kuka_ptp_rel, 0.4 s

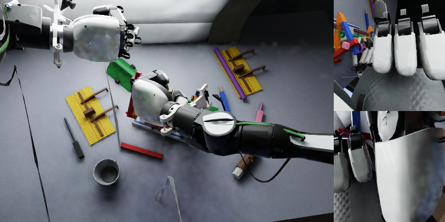R joints -20 -83 57 -83 -19 -44, 480 17 129, 51 -21 -84, -39 -92 0, 17, tips 23 95 79, 27 55 84, 23 74 8, 40 72 -2, 58 70 -13. L joints 9 -77 115 -77 78 -135, 604 139 239, 54 -15 -83, -26 -97 1, 91, tips 30 -133 70, 34 -18 82, 15 -76 6, 30 -74 -6, 46 -72 -18. Camera 166 40 744, 40 -2 -92, -6 -100 0

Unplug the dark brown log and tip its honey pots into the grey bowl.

R: PTP_REL {A1 3.25, A2 1.16, A3 -3.52, A4 7.89, A5 -2.76, A6 -6.83}
R: GRIP(23.7)
R: SET_thumb({thumb_x -0.1, thumb_y 1.0, thumb_z 0.2})
L: GRIP(96.5)
